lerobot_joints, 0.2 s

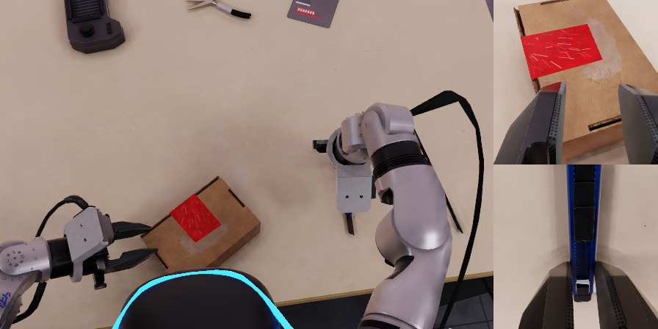R joints -81 -47 59 55 -76 -71 24, 355 -217 16, 20 -4 -98, 9 100 -2, 13. L joints -16 69 -11 -20 -47 15 -51, 234 92 99, 21 -88 -43, -97 -23 1, 29. Camera 31 -32 791, 40 -3 -92, -11 -99 -1
{"right_j1.pos": -80.6, "right_j2.pos": -47.4, "right_j3.pos": 59.1, "right_j4.pos": 54.6, "right_j5.pos": -75.6, "right_j6.pos": -71.4, "right_j7.pos": 24.4, "right_grip.pos": 16, "left_j1.pos": -15.8, "left_j2.pos": 68.8, "left_j3.pos": -11.0, "left_j4.pos": -20.0, "left_j5.pos": -46.6, "left_j6.pos": 15.4, "left_j7.pos": -51.2, "left_grip.pos": 36}

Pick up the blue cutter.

{"right_j1.pos": -66.4, "right_j2.pos": -55.1, "right_j3.pos": 46.6, "right_j4.pos": 29.0, "right_j5.pos": -45.7, "right_j6.pos": -60.2, "right_j7.pos": 62.4, "right_grip.pos": 0, "left_j1.pos": -15.8, "left_j2.pos": 68.8, "left_j3.pos": -11.0, "left_j4.pos": -20.0, "left_j5.pos": -46.6, "left_j6.pos": 15.4, "left_j7.pos": -51.2, "left_grip.pos": 36}
